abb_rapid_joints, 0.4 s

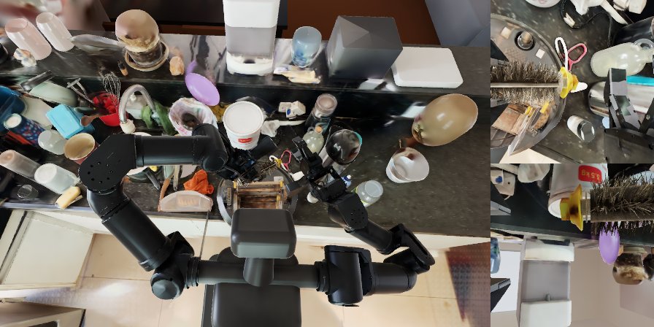R joints -4 -61 19 -151 40 30 28, 443 -137 324, 86 49 -13, 11 7 99, 65. L joints 44 145 66 -122 144 44 23, 341 -6 295, 25 -42 -87, -85 -52 1, 33. Camera -9 36 1147, 41 1 -91, 4 -100 1
T_ROB_R: MoveAbsJ [-3.7,-60.9,19.3,-151.1,40.0,30.1,28.0], vmax, fine, tool0;
T_ROB_R: g_MoveTo 65.4;
T_ROB_L: MoveAbsJ [44.4,145.2,65.9,-122.4,143.8,43.8,23.0], vmax, fine, tool0;
T_ROB_L: g_MoveTo 32.7;

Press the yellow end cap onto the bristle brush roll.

T_ROB_R: MoveAbsJ [13.3,-68.1,1.4,-152.8,31.2,25.0,20.5], vmax, fine, tool0;
T_ROB_R: g_MoveTo 66.3;
T_ROB_L: MoveAbsJ [46.2,144.8,66.6,-128.0,138.0,41.6,22.9], vmax, fine, tool0;
T_ROB_L: g_MoveTo 0.0;
